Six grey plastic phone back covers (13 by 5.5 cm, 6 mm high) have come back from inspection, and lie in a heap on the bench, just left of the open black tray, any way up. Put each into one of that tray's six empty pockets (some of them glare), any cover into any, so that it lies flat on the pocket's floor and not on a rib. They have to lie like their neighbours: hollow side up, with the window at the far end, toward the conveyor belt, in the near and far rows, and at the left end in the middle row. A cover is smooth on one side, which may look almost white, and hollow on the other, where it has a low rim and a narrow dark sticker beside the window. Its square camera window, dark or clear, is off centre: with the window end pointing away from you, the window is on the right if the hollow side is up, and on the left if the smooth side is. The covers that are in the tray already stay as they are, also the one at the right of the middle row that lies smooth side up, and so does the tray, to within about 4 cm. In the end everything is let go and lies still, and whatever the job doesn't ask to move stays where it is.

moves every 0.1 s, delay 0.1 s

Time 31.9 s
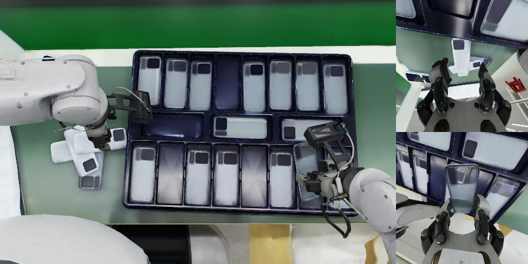C579 R565701265470593521593525526052e584596187 L444703290493599487520489403065e378616279

R507504495492507492490 L499499502
R504504496493506494490 Le504486505
R503504497494505494490 Le505482506
R504504497493506493490 L499498504
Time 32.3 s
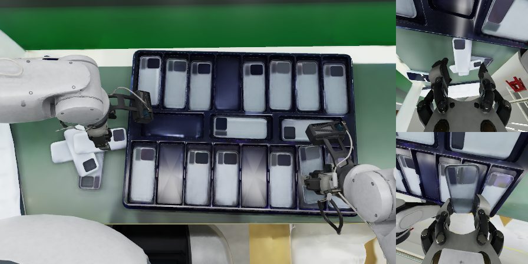C579 R568702263481597513598517514052e585597189 L444703291492599488520490403065e380612280

R503503497493506493490
R500502499496504496490
R500502498494505495490 Le505485504
R502504497491508492490 Le506483505
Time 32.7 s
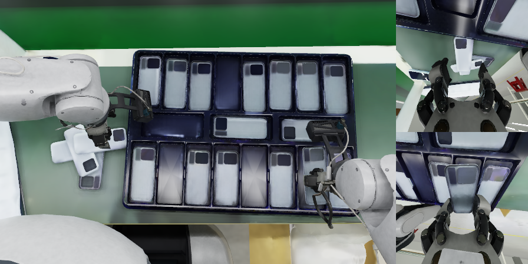C579 R570703262491599505600509504052e586598194 L444703290492599487520489403065e380610281

R500503500493506493490 L498499503
R498502500496503496490
hold
hold
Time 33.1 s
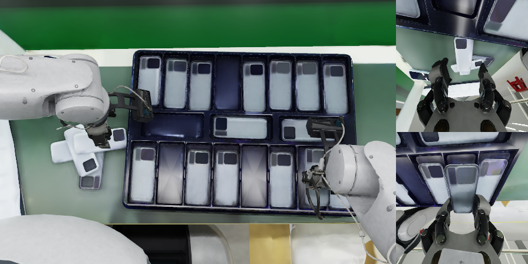C579 R570704262498600499600502497052e587599198 L444703291492599488520490402065e382607282

hold
hold
hold
hold
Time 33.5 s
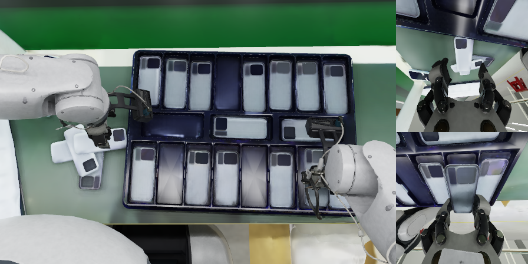C579 R570704262498600499600502497052e587599199 L444703291492599488520490403065e382607282

hold
R500504500 L501506499
R500508500499500500490 L501511499
R499514499498500500490 L501520498
R499516499 L502525497500501500500
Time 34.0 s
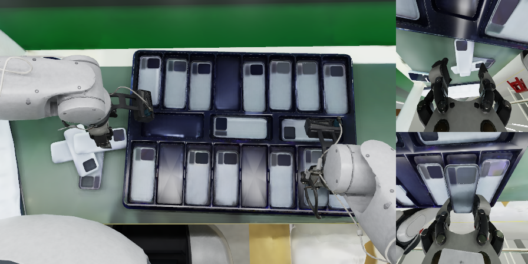C579 R570706262498600498600502497052e588600200 L444706291492599489520491403065e383608282

R499512498 L501519496
R500509498 L501515496
R500508499 L501514498
R500507499 L500515496
